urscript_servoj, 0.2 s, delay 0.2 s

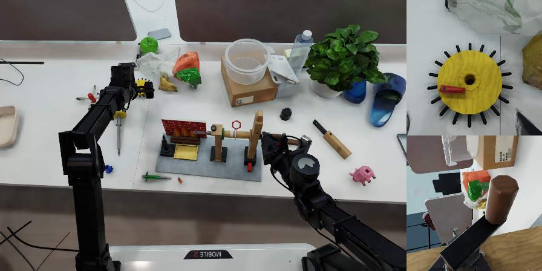R joints 20 67 21 34 -2 95, 343 -170 172, 90 37 -22, -25 2 -97, 22. L joints -3 138 113 -20 -3 -3, 631 271 62, 69 1 -72, 1 -100 0, 86. Camera -20 -14 863, 48 3 -88, -2 -100 -4
servoj([0.3489, 1.1625, 0.3665, 0.5895, -0.0414, 1.6530]) # right
rq_move(191) # right
servoj([-0.0595, 2.4088, 1.9803, -0.3564, -0.0480, -0.0492]) # left
rq_move(4) # left

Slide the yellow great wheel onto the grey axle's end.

rq_move(253) # right
servoj([-0.0581, 2.4161, 1.9938, -0.3464, -0.0291, -0.0421]) # left
rq_move(0) # left
